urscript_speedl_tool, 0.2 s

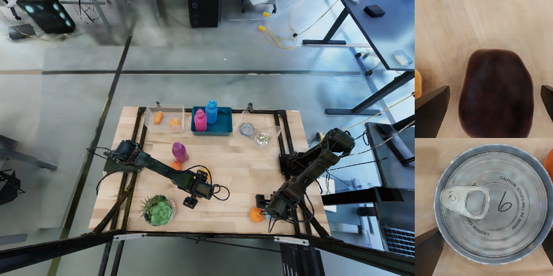R 331 907 28, -1 97 -24, -100 0 4, 79. L -42 895 98, 18 98 -7, -39 1 -92, 79. Camera 933, 0 91 42, 100 0 0

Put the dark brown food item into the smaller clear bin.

speedl(in_tool([0.027, 0.000, 0.009, 0.01, -0.01, 0.01]), a=5) # right
rq_move(0) # right
speedl(in_tool([-0.005, -0.001, 0.031, 0.00, 0.00, 0.00]), a=5) # left
rq_move(0) # left
